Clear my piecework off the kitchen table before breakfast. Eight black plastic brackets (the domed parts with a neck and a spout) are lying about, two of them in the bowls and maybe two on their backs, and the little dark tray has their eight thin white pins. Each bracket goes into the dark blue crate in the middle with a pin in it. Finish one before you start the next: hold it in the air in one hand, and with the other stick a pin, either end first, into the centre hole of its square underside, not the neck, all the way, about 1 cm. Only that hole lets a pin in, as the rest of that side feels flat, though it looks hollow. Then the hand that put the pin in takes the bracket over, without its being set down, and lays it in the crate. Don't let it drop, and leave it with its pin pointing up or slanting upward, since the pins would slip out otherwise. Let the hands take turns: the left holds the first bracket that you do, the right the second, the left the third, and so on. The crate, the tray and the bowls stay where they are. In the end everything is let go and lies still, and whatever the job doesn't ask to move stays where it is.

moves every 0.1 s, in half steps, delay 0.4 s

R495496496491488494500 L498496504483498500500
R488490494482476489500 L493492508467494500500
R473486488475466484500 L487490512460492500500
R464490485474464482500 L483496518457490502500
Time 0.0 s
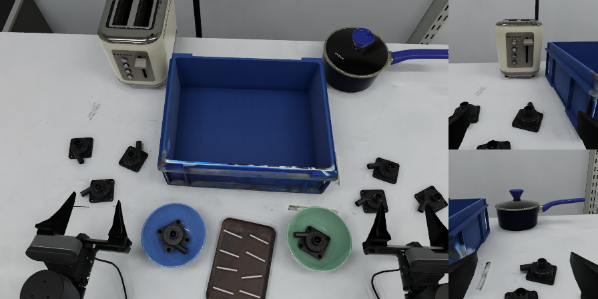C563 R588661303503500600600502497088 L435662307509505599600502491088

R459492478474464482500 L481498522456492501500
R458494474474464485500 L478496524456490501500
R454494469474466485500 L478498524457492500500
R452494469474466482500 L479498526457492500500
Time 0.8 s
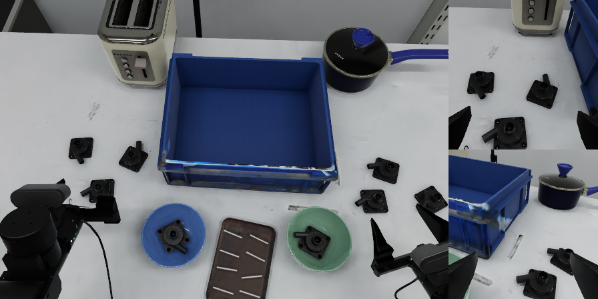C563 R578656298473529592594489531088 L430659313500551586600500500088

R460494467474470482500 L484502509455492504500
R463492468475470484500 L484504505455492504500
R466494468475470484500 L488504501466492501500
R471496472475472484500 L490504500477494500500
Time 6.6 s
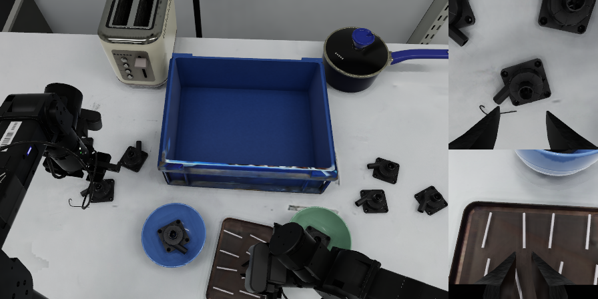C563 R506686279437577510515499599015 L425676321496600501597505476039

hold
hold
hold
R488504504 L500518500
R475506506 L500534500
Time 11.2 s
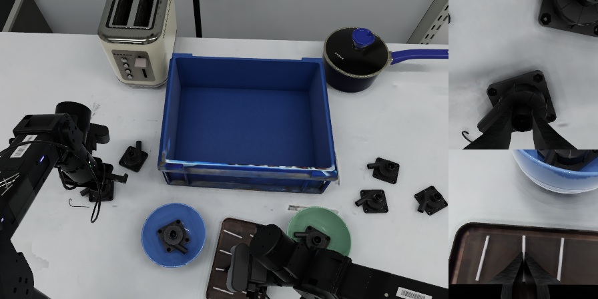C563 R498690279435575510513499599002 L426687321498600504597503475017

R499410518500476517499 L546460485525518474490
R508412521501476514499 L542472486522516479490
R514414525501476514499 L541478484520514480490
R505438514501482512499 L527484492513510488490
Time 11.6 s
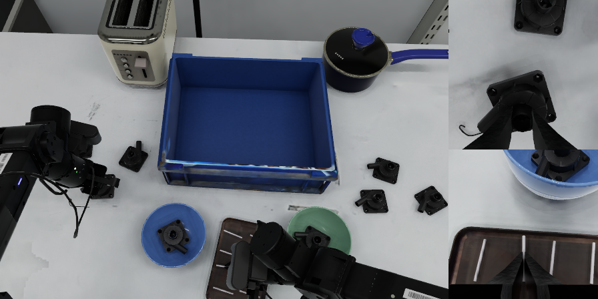C563 R498685281434574511513497599002 L430679319513598518594494466017

R508440514501482512499 L527484492513510488490
R515430524500480513499 L533486488516510485490
R521416534502478516499 L542480483521512482490
R510438517502482513499 L531484492515510486490
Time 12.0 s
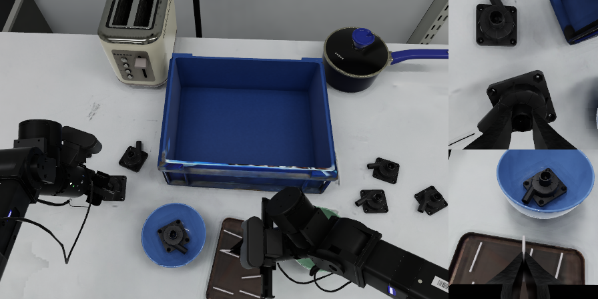C563 R501673286430571503503499600002 L437674316528592528589486457017

R511440514501482512499 L530484493515510486490
R517430522500480513499 L536484488518510484490
R524418532502478516499 L541480484521512482490
R514440515502482513499 L530484493515508486490
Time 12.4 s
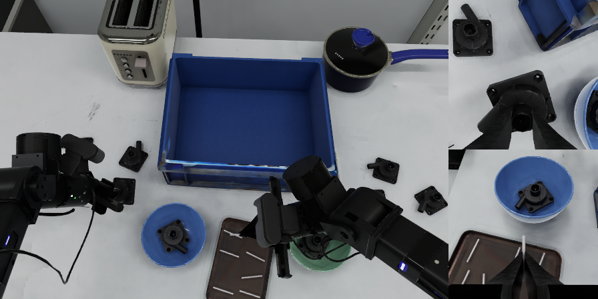C563 R505663292428569496495500600002 L443671313537586534585483451017

R511440514501480514499 L534482489515510484490
R514428522501476514499 L544480482520512480490
R513432520501480514499 L542478483520512480490
R499444506500484513499 L548474484523514478490
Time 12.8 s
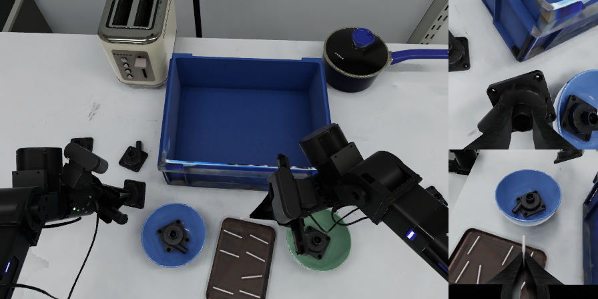C563 R509654297426566489486500599002 L449669311547579540580481444017

R484448499500486513499 L556472478528516474490
R486460498501490512499 L564466472530518470490
R491472494503494510499 L562464473530518470490
R492478496502498509499 L565462476532518469490
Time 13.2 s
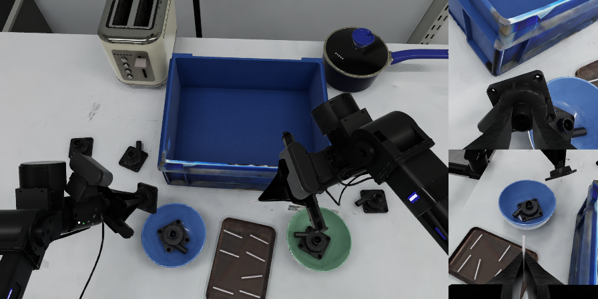C563 R512645302426564481476501597002 L457667308558569544574479436017

R492478499503498510499 L565462476532516469490
R493480498503498510499 L567462482532516469490
R493480498503498510499 L566462488532516469490
R494482499503498508499 L565462494532516469490
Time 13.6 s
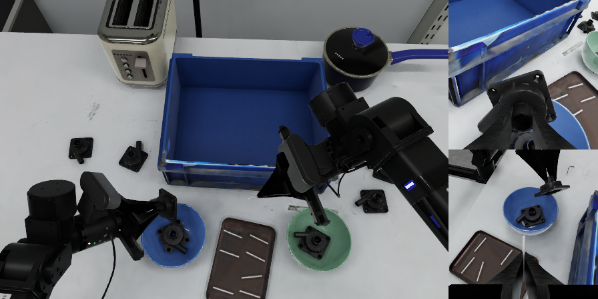C563 R511642302426563477472501596002 L469662302573549546562479424017

R496488501 L562460499533514470490
R498494501 L540468503523506478490
L532470506522506479490
L533476508522508479490
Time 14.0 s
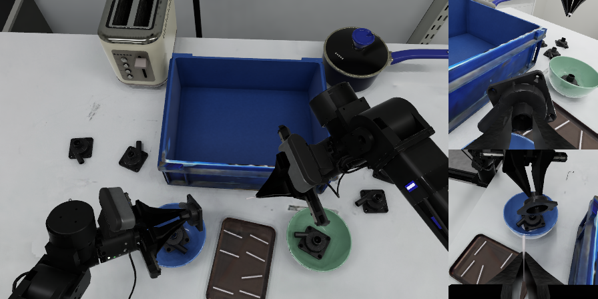C563 R510640302424561477472500596002 L482658298586527543548483414017

L531478504523508480490
L525474504524508479490
L520476503522508479490
L517478500518508481490
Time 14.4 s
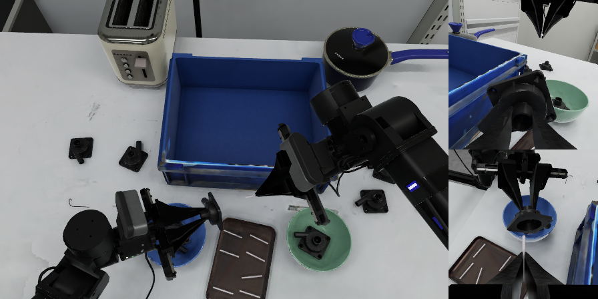C563 R510639302423560477471499596002 L492654298592509538539488409017

L514478499518508484490
L509484498512504489490
L509484498508504491490
L511486502508502491490
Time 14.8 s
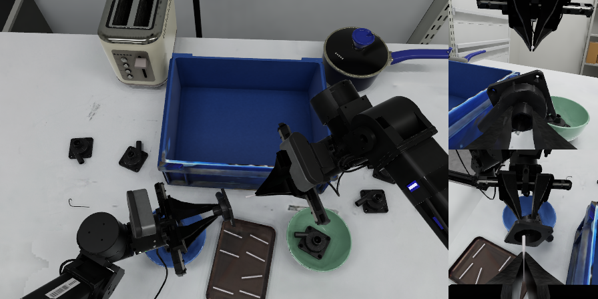C563 R510639302423560478471499596002 L497652300594495533533495406017

L512490503507502492490
L507490502505500494490
L501490502
L498494501
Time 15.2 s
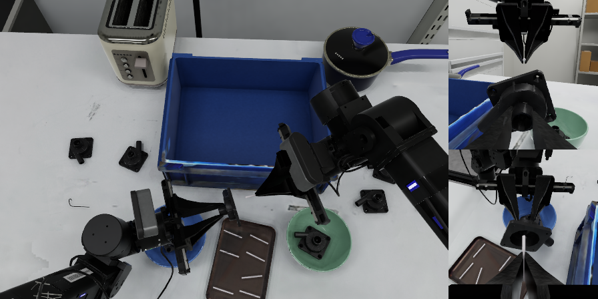C563 R510639302423560477471499596002 L499650299595488529529499404017

L498496501
L497496502
L497496502
hold
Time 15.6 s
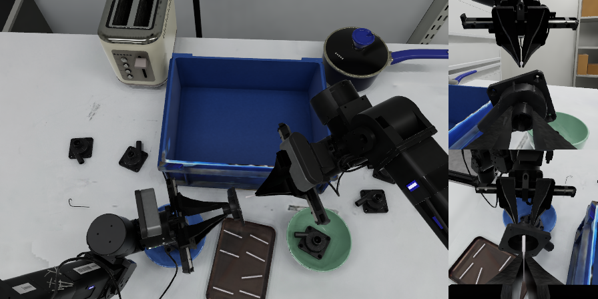C563 R510639302423560477471499596002 L501650299595485527527501404017

hold
hold
hold
R503506500502500493499 L500500500541494512490
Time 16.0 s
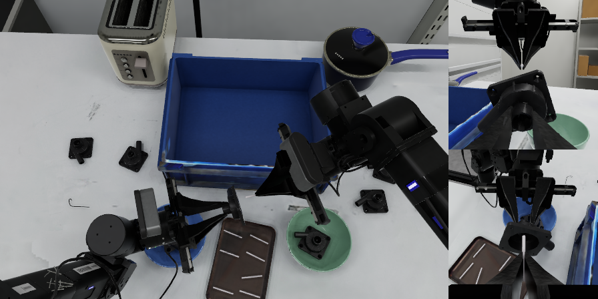C563 R510639302423560477471499596002 L501649300595484527528501404017

R504510502503500488499 L500500500584486522490
R506518501504502482499 L502502499609482528490
R508522501506502481499 L500502500614482529490
R507522502506502481499 L500502500616480531490
R505524504506502481499 L502502499618480531490
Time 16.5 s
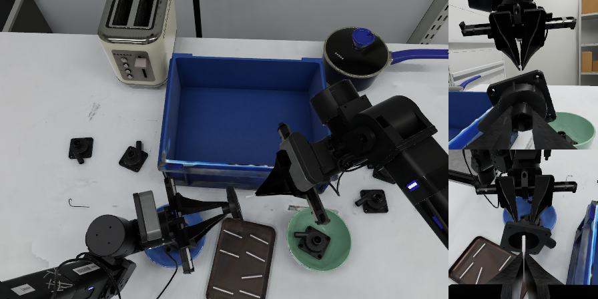C563 R510639302424561478471499596002 L501649300595484528530516406017

R501522502504502479499 L501502502616480531490
R498520501504502479499 L500502503616480531490
R496514498506502481499 L500502500616480531490
R494512499506504481499 L500502500616480531490
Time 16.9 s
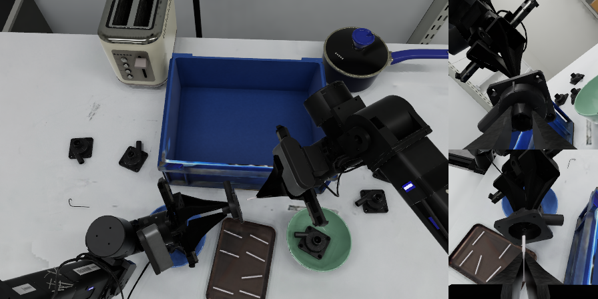C563 R511642302431569480471499596002 L500646299595482526530577444017

R496508501505504484499 L498498504572488529490
R498506501502504486499 L498496507528492527490
R501506502501502492499 L499504506502496519490
R501504502 L501516504496498511490
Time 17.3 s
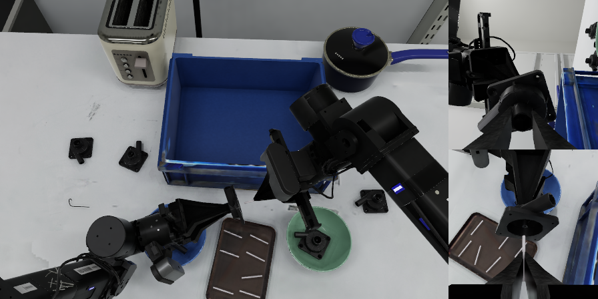C563 R509645301439577482471499596002 L501645296595481524515598514017

R501504502 L501512504
R501504502 L500504503
R501504502
hold
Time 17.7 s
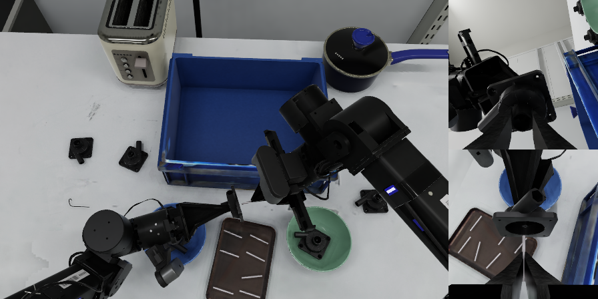C563 R509646301443581483471500596002 L501644296596488524502593536017

hold
hold
R496496501
R494492502
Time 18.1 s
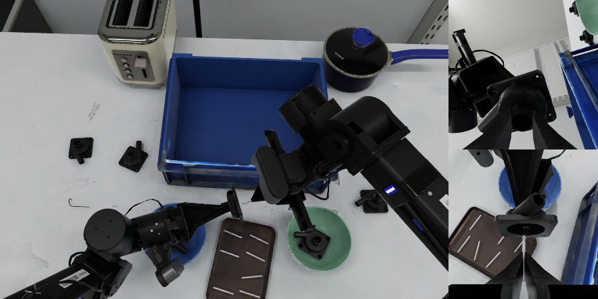C563 R509646302444581484471499596002 L501645296596489525501593535017

R494492502
R497496500
hold
hold
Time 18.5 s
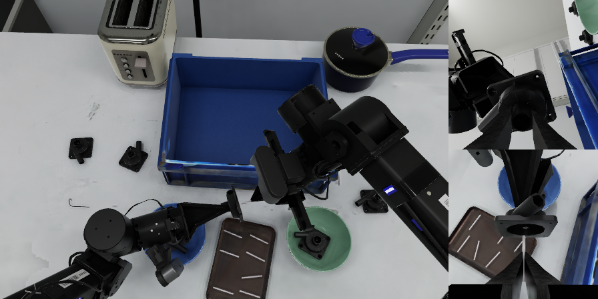C563 R508646302444581484472499596002 L501645296596490525501594535017

hold
hold
hold
hold
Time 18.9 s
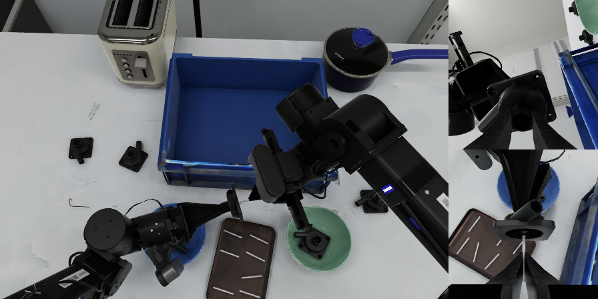C563 R508645302444581484472499596002 L501645296596490525501594535017

R494500499
R489500498
R486502498
R484500495
R481500494
R480498493 L500496500
R480496493499498506499 L500494500
R480496493498496507499 L502494499
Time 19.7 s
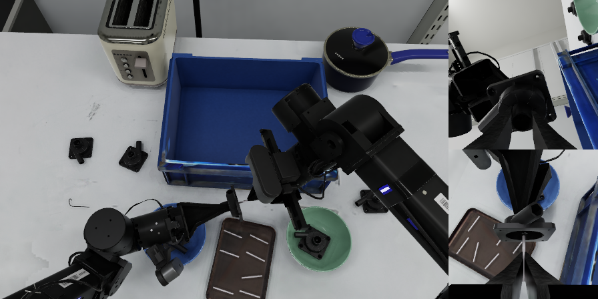C563 R507646302445582485473500596002 L501645297596490525500594535017

R481496492498496507499 L502494499
R481496492497496510499 L502494499
R481496492497496510499 L502494499
R481496492497496510499 L502496499
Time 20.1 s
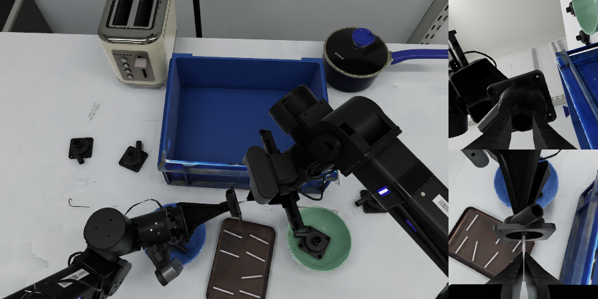C563 R507646302447584486474499597002 L501646297596491525500594534017

R481494492496496508499 L502496499
R481494492496494508499 L502494499
R481494492496494508499 L502496499
R481496492497496510499 L502496499
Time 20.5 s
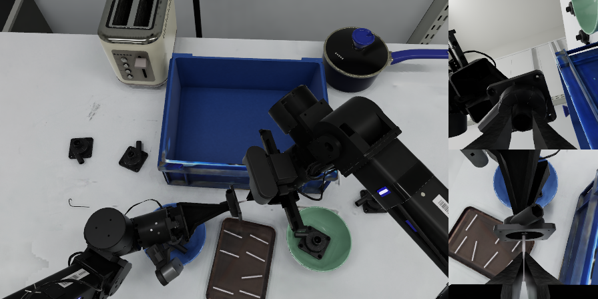C563 R507646302447584487474499597002 L501646297596491526500594534017

R481496492497496510499 L502496499
R481496492497494510499 L502496499
R481496492497494510499 L502496499
R481494492497496510499 L502496499
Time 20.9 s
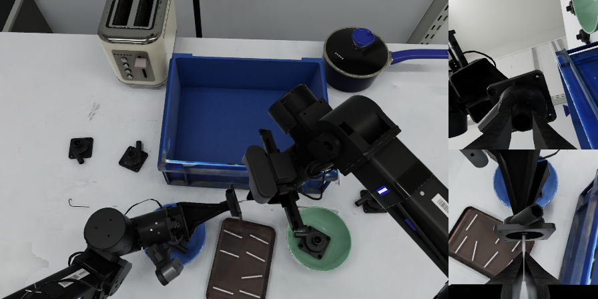C563 R507646302447584486474499597002 L501646297596491526500594534017

R487494492497496510499 L502496499
R494494495497494510499
R498494497497494510499
R500496497498496507499
R505498496
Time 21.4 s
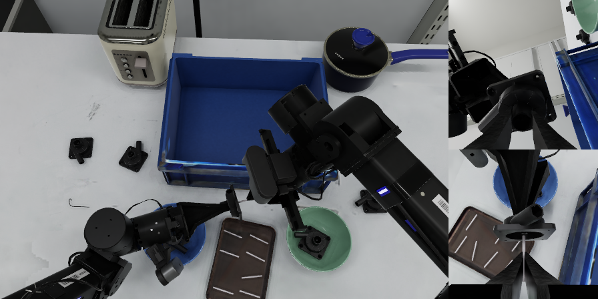C563 R507646302447584487474499597002 L501646297596491526500594534017

R509498498
R507500500 L498504501
R506500501 L497506502
R506502501 L497510502
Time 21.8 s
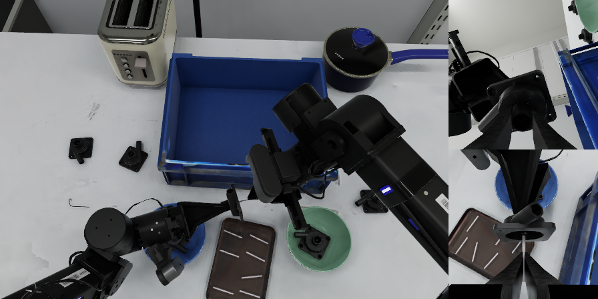C563 R507645302445582485473499596002 L501645297596490525501594535017

R506502501 L498510501
R506502501 L498508501
R506502501 L498508501
R506502501 L498508501
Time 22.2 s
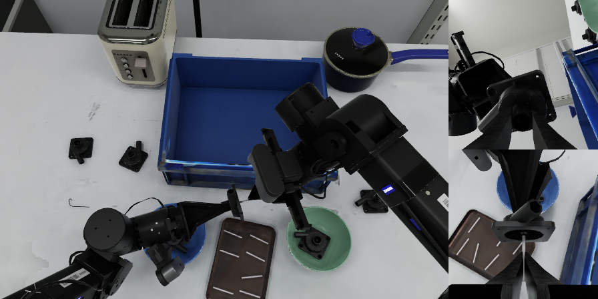C563 R507645302444581484472499596002 L501644296596489524502593537017

R506500501 L500506500
R504500499
hold
hold
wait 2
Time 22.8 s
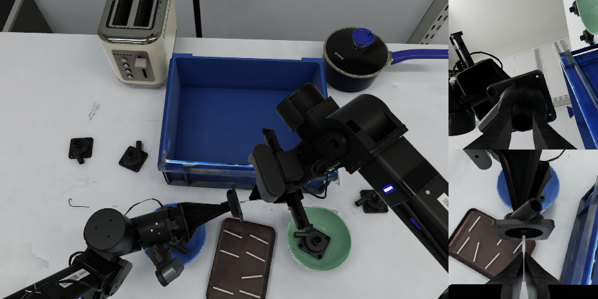C563 R508645302444581484472500596002 L501645296596489524501593536017

R498500501
R496498501
R497498500
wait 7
R498502501
R497502502
R497502502
hold
hold
hold
